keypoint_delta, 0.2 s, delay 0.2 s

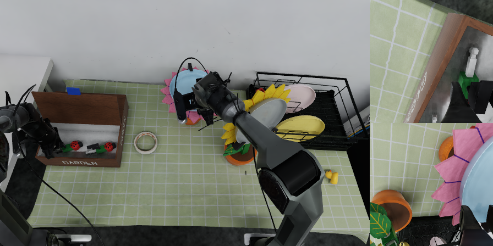R 111 651 413, 10 93 36, -23 -33 92, 18. L -387 815 325, 9 100 1, -35 2 94, 32. Camera 893, 7 88 47, 100 -8 0

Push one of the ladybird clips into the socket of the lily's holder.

R500500500499499504501501496 L501500501502499501498501509
